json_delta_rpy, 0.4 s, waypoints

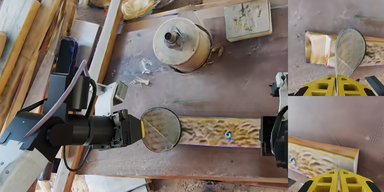R 290 -122 35, 7 43 -90, 3 -90 -43, 0. L 278 145 74, 0 -35 -94, 20 -92 34, 1. Camera 295 -201 713, 8 47 -88, 4 -88 -46

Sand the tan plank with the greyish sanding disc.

{"right": {"position": {"x": -15.9, "y": -10.0, "z": -23.2}, "rotation": {"roll": -4.2, "pitch": 4.0, "yaw": -0.1}}, "left": {"position": {"x": 51.5, "y": 31.6, "z": 22.3}, "rotation": {"roll": -4.9, "pitch": -4.1, "yaw": 21.2}, "grip": 0.00}}
